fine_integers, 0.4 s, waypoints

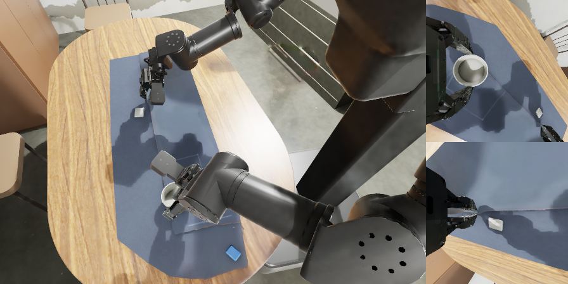R 533 -382 28, 32 -32 -89, 95 10 31, 9. L 452 90 27, 35 -29 -89, -63 -78 0, 87. Camera 390 397 749, -10 -57 -82, -99 17 1
53316,-38235,2761,18480,19319,-126,929,45150,8998,2745,27377,-9729,6597,8730

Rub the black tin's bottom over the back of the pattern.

53287,-38242,2734,18466,19325,-138,0,44011,14717,2356,27541,-9725,6385,4653
